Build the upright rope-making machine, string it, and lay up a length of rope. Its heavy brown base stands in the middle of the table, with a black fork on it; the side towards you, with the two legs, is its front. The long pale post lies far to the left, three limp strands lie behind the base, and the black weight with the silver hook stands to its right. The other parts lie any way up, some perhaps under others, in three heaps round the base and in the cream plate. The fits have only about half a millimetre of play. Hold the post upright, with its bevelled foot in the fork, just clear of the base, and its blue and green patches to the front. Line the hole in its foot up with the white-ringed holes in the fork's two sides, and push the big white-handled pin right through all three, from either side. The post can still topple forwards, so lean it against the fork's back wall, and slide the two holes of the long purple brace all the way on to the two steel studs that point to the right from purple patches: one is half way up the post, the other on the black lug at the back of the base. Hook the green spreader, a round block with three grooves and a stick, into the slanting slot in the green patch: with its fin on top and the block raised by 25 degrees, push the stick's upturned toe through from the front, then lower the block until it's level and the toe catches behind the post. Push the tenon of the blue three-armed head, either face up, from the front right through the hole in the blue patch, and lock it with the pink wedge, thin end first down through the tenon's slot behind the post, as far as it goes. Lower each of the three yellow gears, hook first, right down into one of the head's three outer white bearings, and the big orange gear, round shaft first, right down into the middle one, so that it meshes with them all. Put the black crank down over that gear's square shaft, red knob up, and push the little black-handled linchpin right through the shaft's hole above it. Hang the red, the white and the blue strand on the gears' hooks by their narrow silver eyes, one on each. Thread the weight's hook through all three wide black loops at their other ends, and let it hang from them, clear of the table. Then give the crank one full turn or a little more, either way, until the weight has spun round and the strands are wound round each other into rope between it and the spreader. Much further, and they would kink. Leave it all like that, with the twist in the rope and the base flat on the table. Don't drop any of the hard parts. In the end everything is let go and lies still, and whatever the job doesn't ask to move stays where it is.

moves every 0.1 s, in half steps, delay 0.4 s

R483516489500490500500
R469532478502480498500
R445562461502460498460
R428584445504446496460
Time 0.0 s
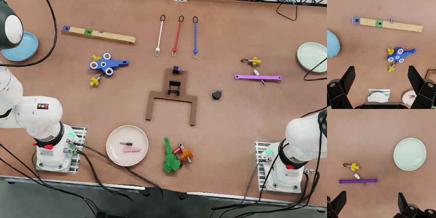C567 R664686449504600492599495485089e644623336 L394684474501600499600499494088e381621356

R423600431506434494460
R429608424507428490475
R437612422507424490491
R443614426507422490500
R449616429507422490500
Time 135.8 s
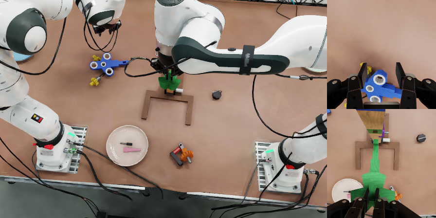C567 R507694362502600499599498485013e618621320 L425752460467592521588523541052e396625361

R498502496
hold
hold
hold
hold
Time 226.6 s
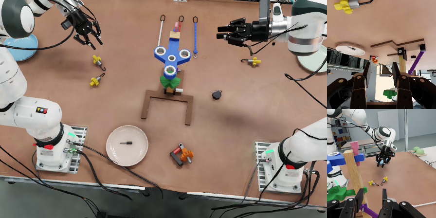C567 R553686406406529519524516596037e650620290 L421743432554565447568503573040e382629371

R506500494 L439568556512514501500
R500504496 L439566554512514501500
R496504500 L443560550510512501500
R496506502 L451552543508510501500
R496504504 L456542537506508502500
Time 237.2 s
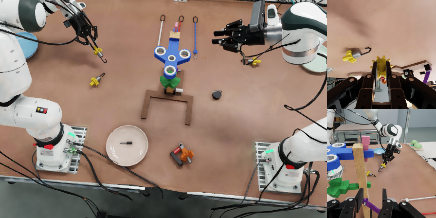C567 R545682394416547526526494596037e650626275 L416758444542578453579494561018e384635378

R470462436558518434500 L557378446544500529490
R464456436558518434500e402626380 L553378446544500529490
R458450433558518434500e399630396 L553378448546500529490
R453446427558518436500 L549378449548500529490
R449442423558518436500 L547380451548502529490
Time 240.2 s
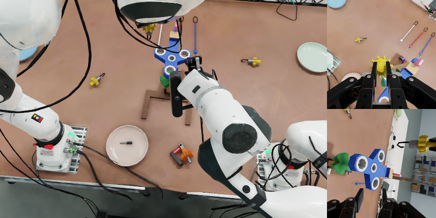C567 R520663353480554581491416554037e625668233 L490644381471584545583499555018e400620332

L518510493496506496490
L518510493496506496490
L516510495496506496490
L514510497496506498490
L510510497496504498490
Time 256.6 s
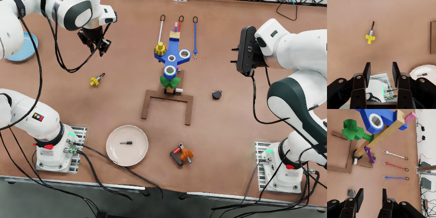C567 R561674371466579551507448585037e650651242 L428721405490599493591506460041e375619311

L482570507492520507500
L479574509492522507500
L471582510492524507500
L475566510494522506500
L473570512495520508500
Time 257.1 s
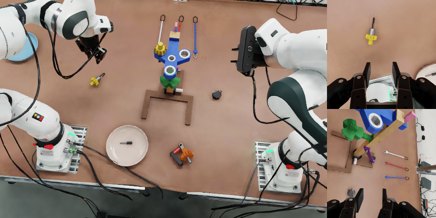C567 R561674371466579551507448585037e650651242 L423732404491599490589503455041e376618313

L471574512497522508500
L465584512495522508500
L473568512495522508500
L471572510495520508500
L475568512495520508500
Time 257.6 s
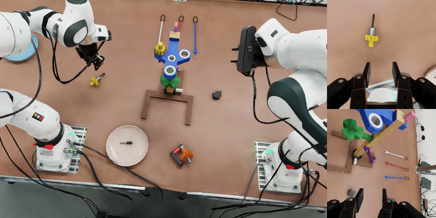C567 R561674371466579551507448585037e650652242 L418745404492599487587501451041e378617319

L475568512497520508500
L477564512497520508500
L483552511497520508500
L487544511496520506500
L489536511496520506500
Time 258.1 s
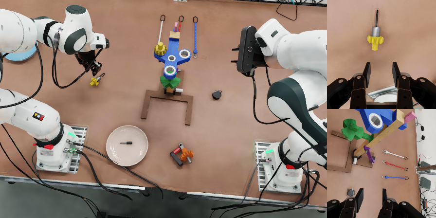C567 R562674371466579552507447585037e650652241 L412758403491598485585500447041e381617328

L491532511496518506500
L491530511496518506500
L491530511498518506500
L493530510498518506500
L493530508498518506500
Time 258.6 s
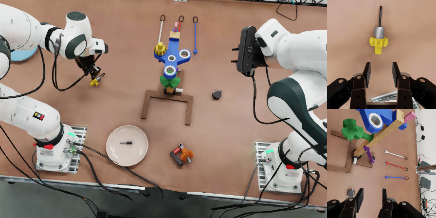C567 R562674371466579552507447585037e650652241 L410765403490598484584500446041e383617334

L495524508496518506500
L495518510496518506500
L497514512498516506500
L499510512498516506500
L501510512498516506500
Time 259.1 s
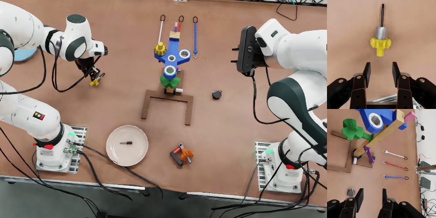C567 R562674371466579552507447585037e650652241 L408769403490598484583500445041e384617337

L501510512498516506500
L503510512498514504500
L507508510498510502500
L508504507
L506502504
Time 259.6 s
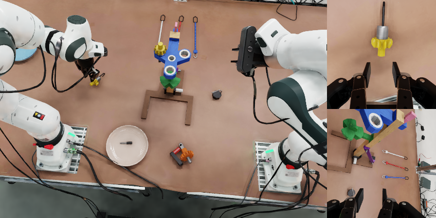C567 R562674371466579552507447585037e650652241 L407770403488598484582501442041e384617339

L506498500
L502496498
L500496496
L500496496
L500496496
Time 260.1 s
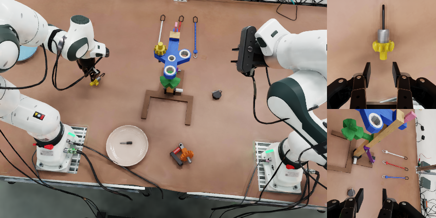C567 R562674371466579552507447585037e650652241 L408771405486598484579501439041e385618342

L500496496
L498496496
L498496496
L498496496
L498496496
L498496496
L498496496
L498496496
L498496496
L498496496
L498496498
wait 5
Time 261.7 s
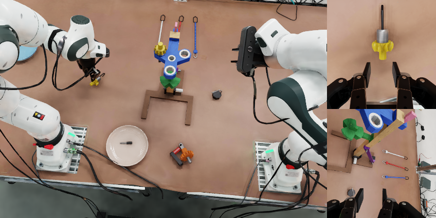C567 R562674371466579551507447585037e650652241 L408771404486598484579501438041e385618341

L502522496502500504500
L501540492502500506500
L502540494502500506500
L502550496
L502556500
L502560502
L502552504
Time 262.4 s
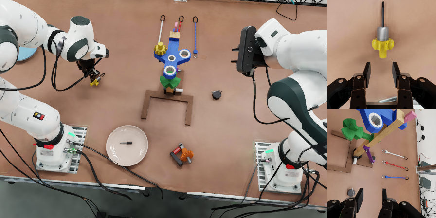C567 R562674371466579551507447585037e650652241 L407771403485598484579502439041e385618341

L502550506
L503544508
L501542508
L501536510
L499536508
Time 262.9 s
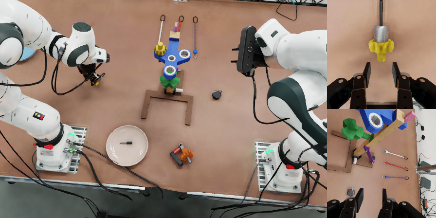C567 R562674371466579551507447585037e650652241 L407777401484597484579503439041e387619346

L499538508
L499538508
L499534508
L499530508
L499526510
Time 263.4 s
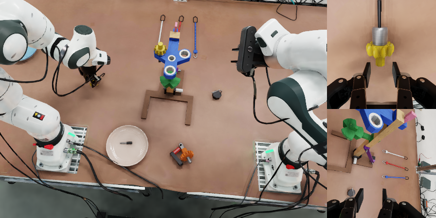C567 R562674371466579551507447585037e650652241 L407780401484597484579503439041e388620349

L499524510
L499520510
L499516508
L501508508
L503502508
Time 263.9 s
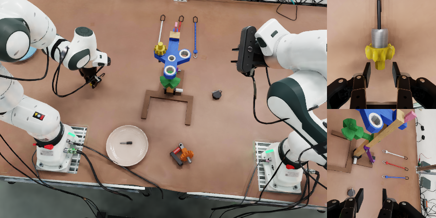C567 R562674371466579551507447585037e650652241 L406782401484597485579504439041e389621351

L504498506
L502496502
L502496498
L500496496
L500496496
